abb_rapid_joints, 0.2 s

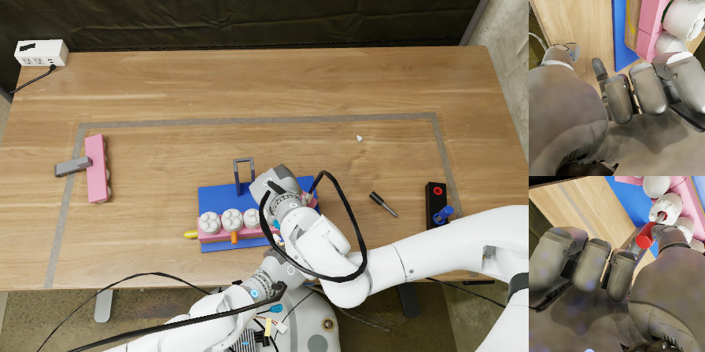R joints 20 -49 -112 -146 -61 -67 63, 439 -34 167, 12 -24 -96, -98 -16 -8, 17, tips -60 -152 225, -58 -178 226, -31 -146 129, -10 -149 126, 9 -156 117. L joints 48 46 63 -134 91 3 -35, 321 -63 45, 39 10 -92, 64 -74 19, 20, tips -49 149 217, -48 178 218, -20 149 122, 1 151 118, 20 157 110. Camera 107 0 1036, 42 -2 -91, -6 -100 0
T_ROB_R: MoveAbsJ [20.0,-48.8,-111.7,-146.0,-60.8,-66.7,62.7], vmax, fine, tool0;
T_ROB_R: g_MoveTo 16.6;
T_ROB_R: Set_thumb [-60.1,-151.7,224.8];
T_ROB_R: Set_index [-57.8,-177.9,226.4];
T_ROB_R: Set_middle [-30.6,-146.3,129.1];
T_ROB_R: Set_ring [-9.9,-148.8,125.8];
T_ROB_R: Set_little [9.3,-155.6,117.4];
T_ROB_L: MoveAbsJ [47.6,45.5,63.3,-134.2,91.4,3.2,-34.6], vmax, fine, tool0;
T_ROB_L: g_MoveTo 20.1;
T_ROB_L: Set_thumb [-48.9,149.5,216.5];
T_ROB_L: Set_index [-48.0,178.5,217.9];
T_ROB_L: Set_middle [-19.9,149.5,121.6];
T_ROB_L: Set_ring [0.9,151.3,118.0];
T_ROB_L: Set_little [20.1,157.2,109.8];

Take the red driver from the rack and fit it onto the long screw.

T_ROB_R: MoveAbsJ [19.7,-47.2,-112.0,-145.2,-62.8,-68.0,65.5], vmax, fine, tool0;
T_ROB_R: g_MoveTo 0.0;
T_ROB_R: Set_thumb [-60.2,-151.6,224.9];
T_ROB_R: Set_ring [-10.0,-148.9,125.6];
T_ROB_L: g_MoveTo 23.1;
T_ROB_L: Set_thumb [-48.6,150.0,216.3];
T_ROB_L: Set_index [-47.8,177.8,217.7];
